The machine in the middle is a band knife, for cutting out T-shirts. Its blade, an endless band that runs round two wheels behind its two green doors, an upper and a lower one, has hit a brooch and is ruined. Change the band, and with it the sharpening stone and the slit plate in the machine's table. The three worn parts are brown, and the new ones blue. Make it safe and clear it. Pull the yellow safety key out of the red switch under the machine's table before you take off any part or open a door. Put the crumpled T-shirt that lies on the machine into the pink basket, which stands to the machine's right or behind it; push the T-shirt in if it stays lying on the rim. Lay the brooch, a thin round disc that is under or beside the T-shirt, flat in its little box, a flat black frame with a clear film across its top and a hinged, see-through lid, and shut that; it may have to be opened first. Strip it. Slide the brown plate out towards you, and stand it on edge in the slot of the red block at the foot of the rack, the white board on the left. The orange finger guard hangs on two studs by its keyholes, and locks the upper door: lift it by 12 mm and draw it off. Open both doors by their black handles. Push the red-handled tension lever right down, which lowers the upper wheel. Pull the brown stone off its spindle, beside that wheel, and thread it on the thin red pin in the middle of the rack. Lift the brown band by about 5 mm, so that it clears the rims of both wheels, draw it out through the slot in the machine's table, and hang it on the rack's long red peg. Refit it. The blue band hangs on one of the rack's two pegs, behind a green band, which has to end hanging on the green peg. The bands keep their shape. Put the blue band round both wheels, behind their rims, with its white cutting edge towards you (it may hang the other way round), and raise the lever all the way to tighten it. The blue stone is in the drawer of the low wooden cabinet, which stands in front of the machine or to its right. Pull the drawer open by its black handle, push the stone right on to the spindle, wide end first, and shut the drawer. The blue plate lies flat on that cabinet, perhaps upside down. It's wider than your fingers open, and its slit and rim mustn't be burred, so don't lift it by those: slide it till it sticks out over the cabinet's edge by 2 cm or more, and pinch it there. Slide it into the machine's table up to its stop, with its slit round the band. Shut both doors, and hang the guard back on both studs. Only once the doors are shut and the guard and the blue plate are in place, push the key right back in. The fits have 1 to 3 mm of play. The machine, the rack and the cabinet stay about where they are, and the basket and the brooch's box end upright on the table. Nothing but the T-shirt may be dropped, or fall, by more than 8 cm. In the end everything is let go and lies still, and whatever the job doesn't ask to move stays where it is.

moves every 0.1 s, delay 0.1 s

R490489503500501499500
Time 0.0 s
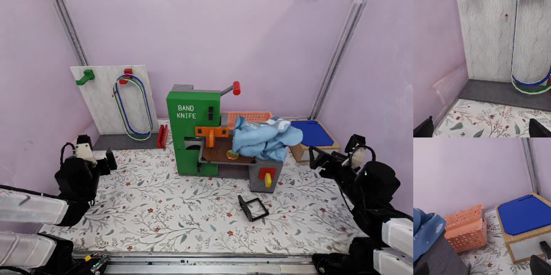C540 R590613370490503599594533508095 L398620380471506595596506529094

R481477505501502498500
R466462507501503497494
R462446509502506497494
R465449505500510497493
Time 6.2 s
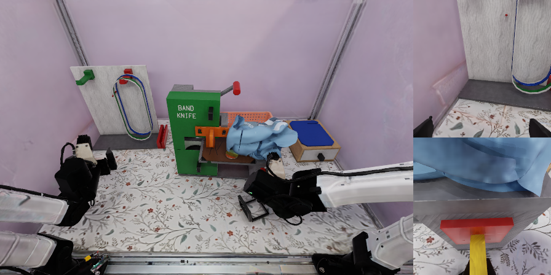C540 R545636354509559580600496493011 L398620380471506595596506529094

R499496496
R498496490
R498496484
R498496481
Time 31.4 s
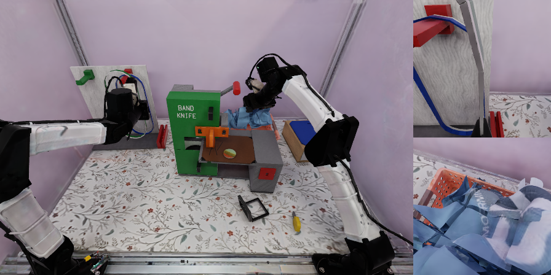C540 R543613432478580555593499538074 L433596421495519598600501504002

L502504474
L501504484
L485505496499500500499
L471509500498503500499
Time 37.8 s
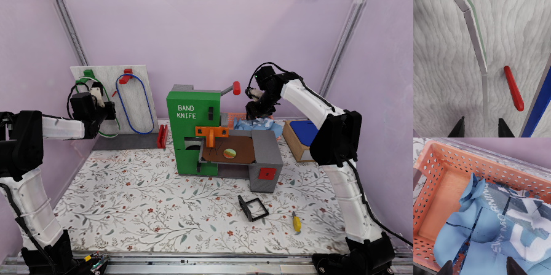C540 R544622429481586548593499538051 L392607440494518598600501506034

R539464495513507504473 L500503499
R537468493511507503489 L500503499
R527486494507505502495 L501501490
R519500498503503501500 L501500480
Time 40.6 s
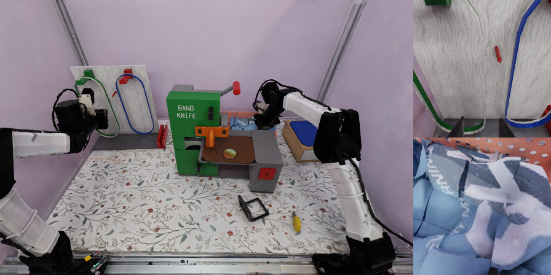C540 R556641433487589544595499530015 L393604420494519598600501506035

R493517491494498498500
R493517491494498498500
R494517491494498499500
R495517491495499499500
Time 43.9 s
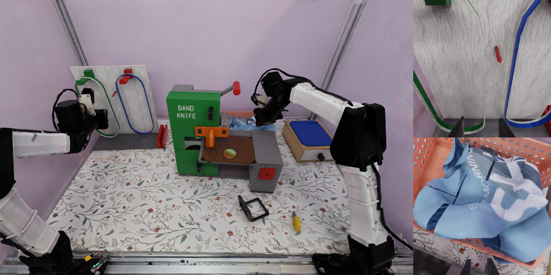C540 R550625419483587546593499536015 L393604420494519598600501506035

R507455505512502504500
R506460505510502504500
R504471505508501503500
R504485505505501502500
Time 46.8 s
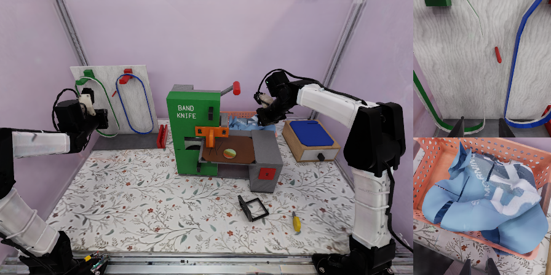C540 R549621414480584551593500538018 L393604420494519598600501506035

R462450473523485510505
R465458473522485510505
R470471470519486508500
R470476465517485507505
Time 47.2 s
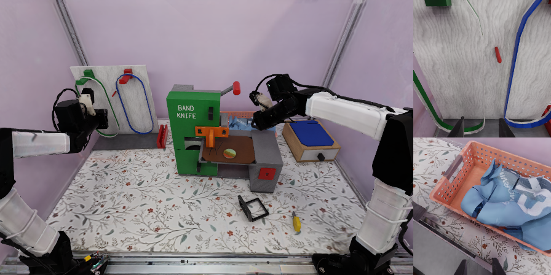C540 R541615404467574559587500549024 L393604420494519598600501506035

R469474464517484508505
R471473464517484508500
R472474461516483508508
R472476460516482508508
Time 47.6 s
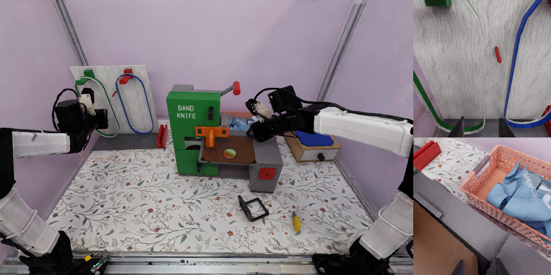C540 R535615392456567560580500560030 L393604420494519598600501506035

R474478462514482507505
R473480462512480506511
R474481465511479506510
R476483468510481505507
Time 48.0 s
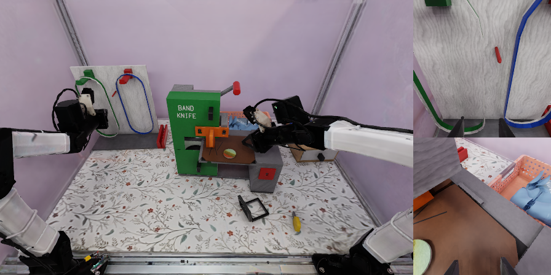C540 R529614380443560557570499571042 L393604420494519598600501506035

R476486471508481504519
R476485476506481503518
R477486480505482502512
R480487483505484502500
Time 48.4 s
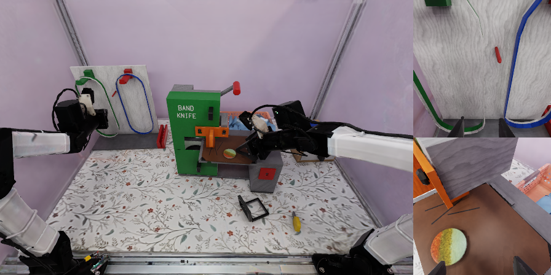C540 R525613373435557550560499580063 L393604420494519598600501506035

R484488487504488501500
R485490490504489501500
R486492492504490501500
R485493492504490501500
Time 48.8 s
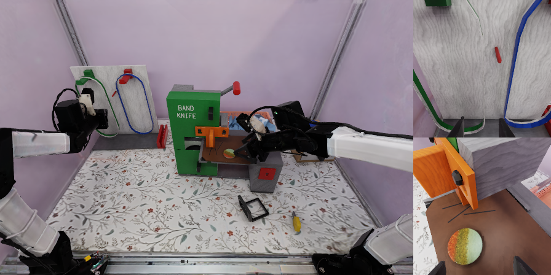C540 R522613369429556543551498586063 L393604420494519598600501506035

R484495493503490501500
R483495493504490501500
R485493495504491501500
R487490496504493502500
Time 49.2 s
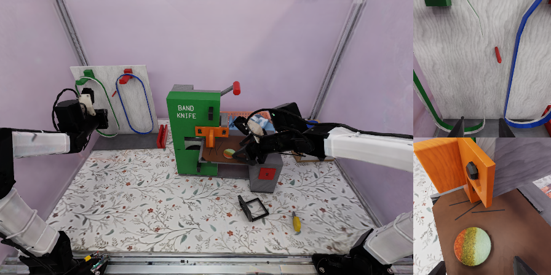C540 R520615368428557539546498589063 L393604420494519598600501506035

R489487497504495502500
R489485498504495502500
R490486499505496502500
R490485499505496502500
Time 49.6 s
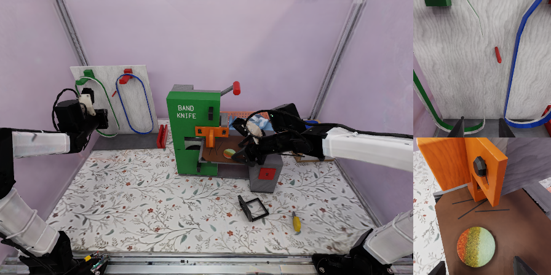C540 R520615367427557537544498590063 L393604420494519598600501506035

R492488498504497502500
R495491499503498502500
R498494500
R499496501
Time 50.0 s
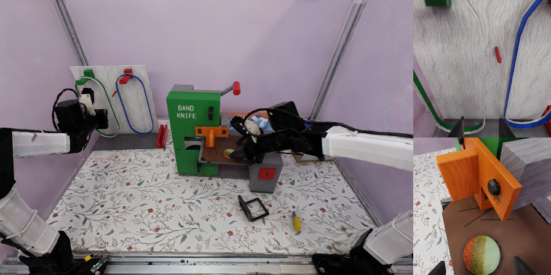C540 R518613367425555537541496591063 L393604420494519598600501506035

R500497501
R500498501
hold
hold
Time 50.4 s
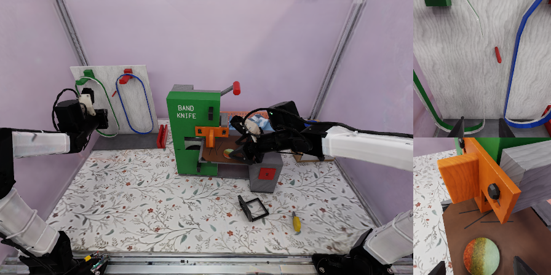C540 R517613367425554537541495591063 L393604420494519598600501506035

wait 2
R498505502498500499500
R496510503497500498500
R495512504497500498500
R495516504496500497500
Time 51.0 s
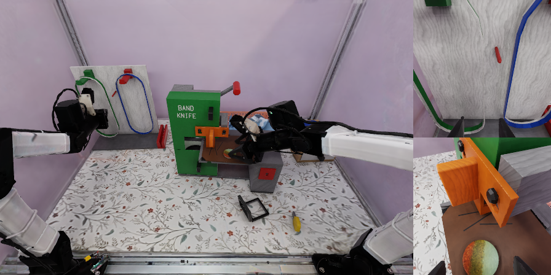C540 R517612368424554537541495591063 L393604420494519598600501506035

R496517503496500497500
R497512502497500498500
R497511502497500498500
R497511503497500498500
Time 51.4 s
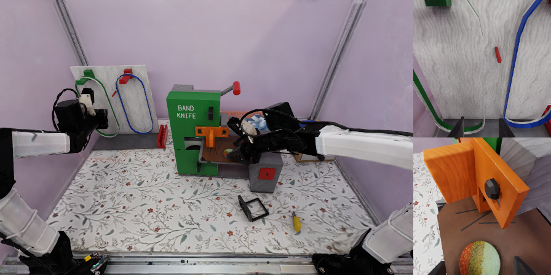C540 R516615369425556536541496591063 L393604420494519598600501506035

R497510503497500498500
R496513502497500498500
R496514502496500497500
R497512501497500498500
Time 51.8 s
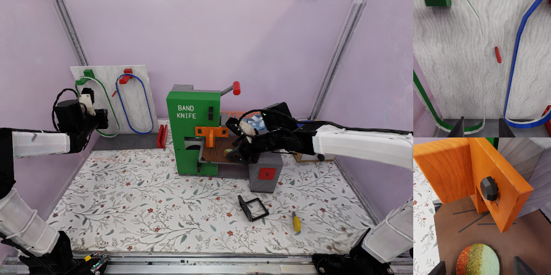C540 R515617369426557535541497591063 L393604420494519598600501506035

R498510501497500498500
R500508500498500498500
R500507500
R500507500
R500507500498500498470
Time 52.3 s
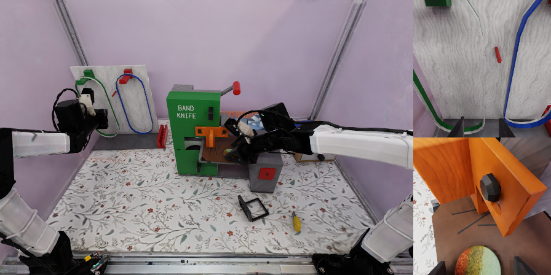C540 R514618370426558534540497591063 L393604420494519598600501506035

R500507499498500498470
R500506499498500499480
R501505498498500499493
R501505498498500499493
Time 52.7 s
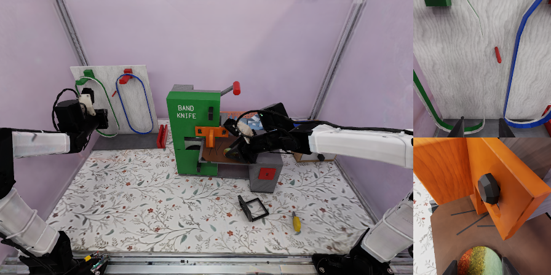C540 R514618370426558534540498591041 L393604420494519598600501506035

R501505498498500499493
R501505498
R501505498
R501505498
R501505498
R501505498
R501504498
R501505498
R501505498
R501504498
R501504498
R501504499
R501504499
R501504498
R502504499
R502504499
R505494499
R508484498
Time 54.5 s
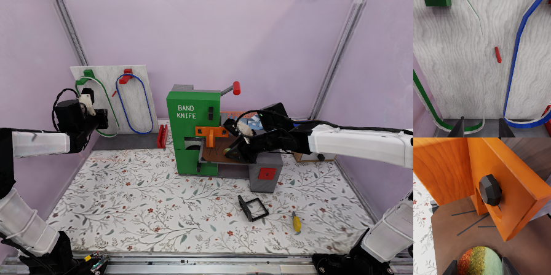C540 R514618370426558534540498592041 L393604420494519598600501506035

R511474485501498502490
R513465474504496506490
R515468463508494510490
R516471458512493514490
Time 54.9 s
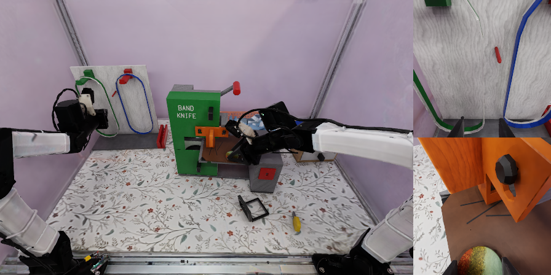C540 R516618366427562530539502592041 L393604420494519598600501506035

R513475461514492517490
R511483469516493517490
R511492475515494516490
R511497480515495515490
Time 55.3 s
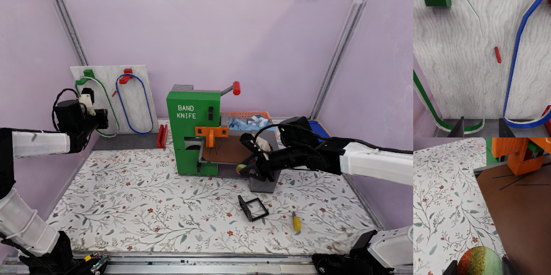C540 R523619352422557526534503594041 L393604420494519598600501506035

R512497487516496514490
R512496493516497513490
R512497497516498512490
R514501500515500510490
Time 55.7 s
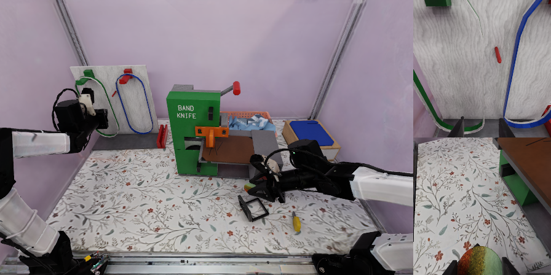C540 R530631341419554522529505595041 L393604420494519598600501506035

R514504501514500508490
R514504502514500507490
R508493507514500508490
R506492509513500506490
